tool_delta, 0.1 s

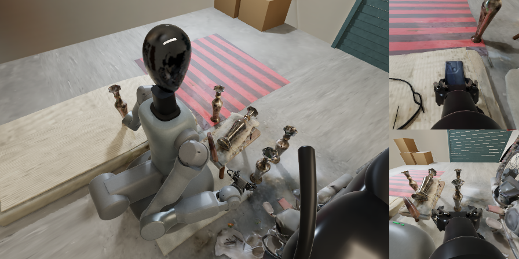R 303 1073 521, 49 59 63, 77 5 -64, 97. L -216 1366 1293, 40 88 27, 57 -1 -82, 80. Camera 1479, 0 78 63, 100 0 0

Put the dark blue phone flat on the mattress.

L500500502500500500458
